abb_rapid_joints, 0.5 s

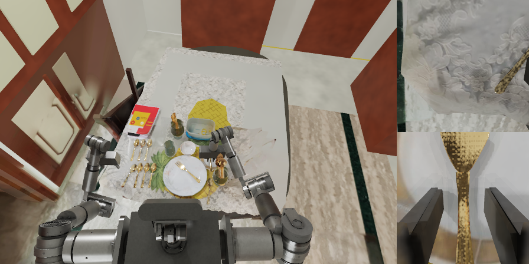R joints 148 -91 -114 -58 20 110 22, 534 -175 29, 5 0 -100, 1 -100 0, 26. L joints -116 -88 106 -110 -13 133 -20, 458 404 98, 1 -2 -100, -5 -100 2, 80. Camera -110 -49 1316, 55 -4 -83, -2 -100 3
T_ROB_R: MoveAbsJ [147.6,-91.4,-114.2,-58.3,20.1,109.6,21.9], vmax, fine, tool0;
T_ROB_R: g_MoveTo 25.8;
T_ROB_L: MoveAbsJ [-115.8,-88.2,105.8,-110.2,-13.2,132.8,-20.2], vmax, fine, tool0;
T_ROB_L: g_MoveTo 80.0;

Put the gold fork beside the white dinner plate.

T_ROB_R: MoveAbsJ [147.2,-91.9,-113.0,-58.3,18.7,109.7,21.2], vmax, fine, tool0;
T_ROB_R: g_MoveTo 26.3;
T_ROB_L: MoveAbsJ [-115.4,-88.0,105.6,-110.5,-13.3,132.7,-20.0], vmax, fine, tool0;
